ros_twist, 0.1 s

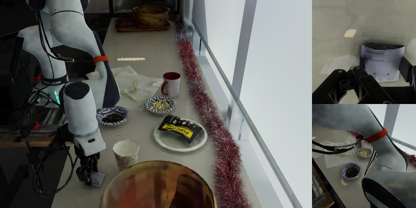R 262 -589 18, -1 1 -100, 21 98 1, 53. Camera 463 -1282 738, 2 85 -53, 100 -3 0

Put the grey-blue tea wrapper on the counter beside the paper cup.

twist: {linear: {x: 0.000, y: 0.000, z: 0.000}, angular: {x: 0.00, y: 0.00, z: 0.00}}
gripper: {position: 0.052}
